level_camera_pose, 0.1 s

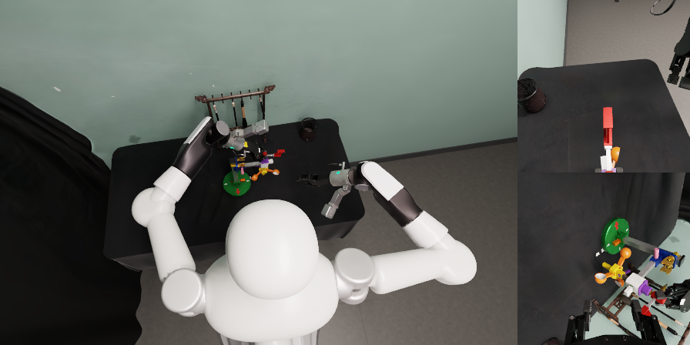R 164 1003 440, -68 69 23, -70 -71 7, 50. L 3 1002 565, 69 72 5, 6 1 -100, 18. Camera 1267, -2 90 43, 100 2 0
R541751360432569523430429507050 L501750391569572505506501400018

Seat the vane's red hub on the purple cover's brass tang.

R541751360432569523430429507051 L500752391569572505506501400000
